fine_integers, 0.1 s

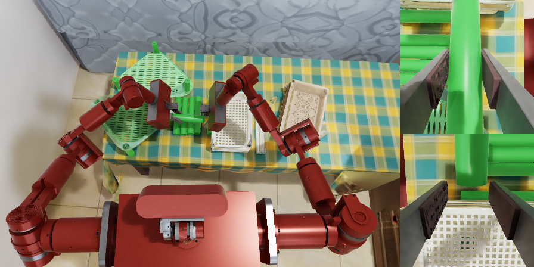R 436 -56 141, 2 27 -96, 100 -5 1, 40. L 443 54 151, -2 -47 -88, -100 4 0, 27. Camera -23 -34 1256, 34 0 -94, -2 -100 -1
43578,-5650,14107,-21396,-20284,-2995,4024,44291,5353,15072,19038,-19795,4727,2710

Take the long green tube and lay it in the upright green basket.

43542,-6564,14393,-23128,-18688,-2946,3690,45111,9286,15321,18814,-19727,4788,1712
